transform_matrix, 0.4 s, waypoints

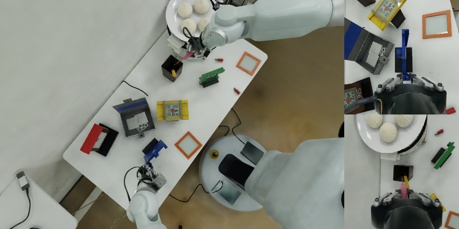R 612 -192 363, 33 3 -94, -95 -1 -33, 16. L 487 278 164, 29 -31 -90, -93 12 -34, 18. Camera 434 161 1176, 10 -13 -99, -80 -60 0
right matrix: 0.017 -0.945 0.326 0.612 -0.999 -0.007 0.034 -0.192 -0.030 -0.326 -0.945 0.363; gripper: 0.016
left matrix: -0.217 -0.931 0.294 0.487 -0.942 0.121 -0.313 0.278 0.256 -0.345 -0.903 0.164; gripper: 0.018

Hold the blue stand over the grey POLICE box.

right matrix: -0.019 -0.944 0.331 0.608 -1.000 0.021 0.004 -0.215 -0.011 -0.331 -0.944 0.354; gripper: 0.000
left matrix: -0.091 -0.984 0.152 0.465 -0.960 0.046 -0.278 0.285 0.266 -0.172 -0.949 0.154; gripper: 0.000
